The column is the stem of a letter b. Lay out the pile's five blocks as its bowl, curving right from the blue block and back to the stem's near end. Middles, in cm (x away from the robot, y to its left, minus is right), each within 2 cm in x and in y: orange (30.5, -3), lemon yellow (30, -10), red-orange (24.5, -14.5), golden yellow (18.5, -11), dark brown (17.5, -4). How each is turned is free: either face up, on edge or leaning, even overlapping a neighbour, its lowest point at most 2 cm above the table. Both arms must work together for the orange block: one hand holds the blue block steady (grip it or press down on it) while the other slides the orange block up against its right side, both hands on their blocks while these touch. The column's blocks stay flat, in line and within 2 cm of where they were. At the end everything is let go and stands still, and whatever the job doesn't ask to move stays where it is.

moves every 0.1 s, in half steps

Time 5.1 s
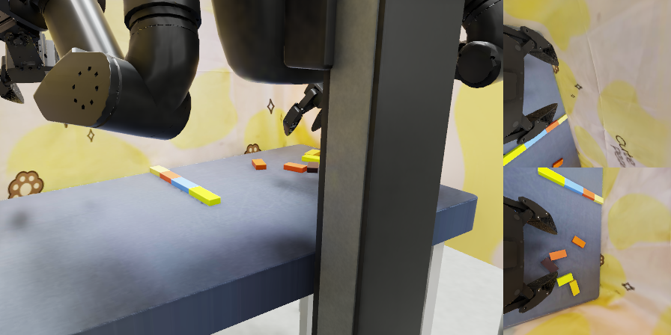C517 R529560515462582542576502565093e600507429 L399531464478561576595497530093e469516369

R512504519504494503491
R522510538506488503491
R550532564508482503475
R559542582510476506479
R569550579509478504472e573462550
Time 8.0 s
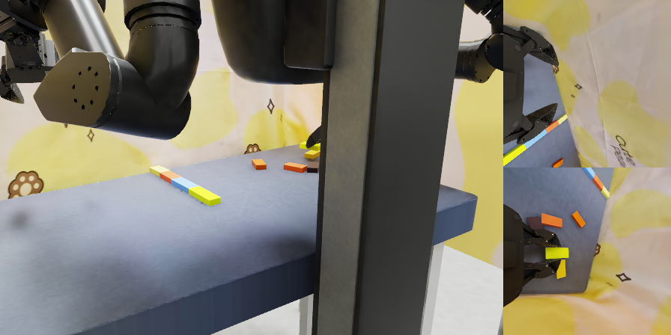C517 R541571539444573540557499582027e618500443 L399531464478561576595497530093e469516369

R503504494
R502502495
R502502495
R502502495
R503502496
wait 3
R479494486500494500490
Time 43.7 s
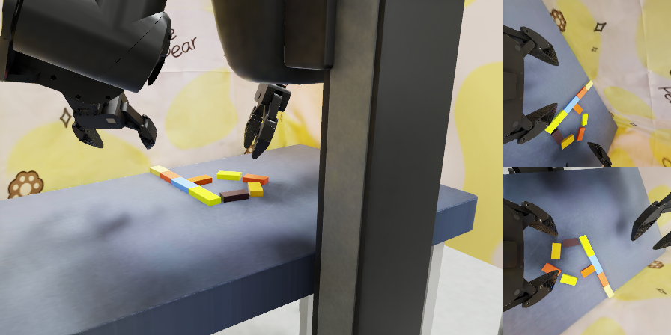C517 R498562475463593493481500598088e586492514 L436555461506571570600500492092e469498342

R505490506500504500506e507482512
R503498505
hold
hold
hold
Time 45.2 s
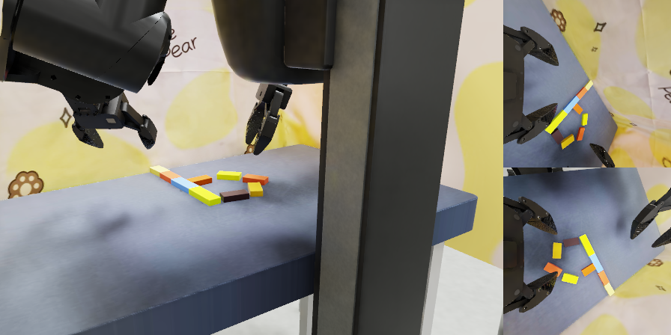C517 R498562476463593493482500598092e587490516 L436555461506571570600500492092e469498342

done
